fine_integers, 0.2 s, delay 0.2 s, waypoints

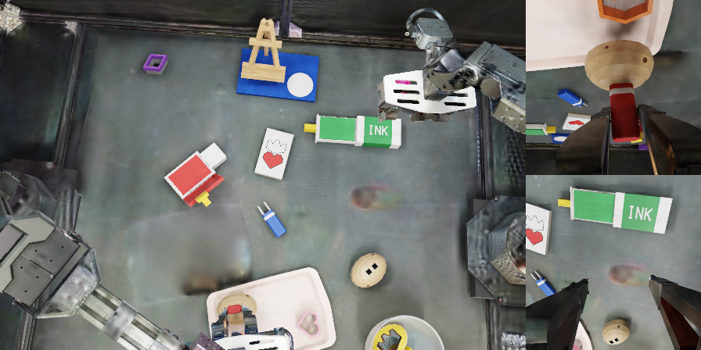R 186 -198 193, 5 22 -97, 10 -97 -21, 51. L -154 50 114, 49 10 -86, -23 97 -2, 22. Camera -149 16 1015, 25 1 -97, 7 -100 1
18613,-19787,19307,-29191,-1363,-854,5116,-15388,5038,11366,-3141,25974,615,2192

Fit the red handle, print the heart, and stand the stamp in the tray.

18580,-19817,19252,-29171,-1377,-849,5236,-16057,4960,8813,-3313,26043,565,0
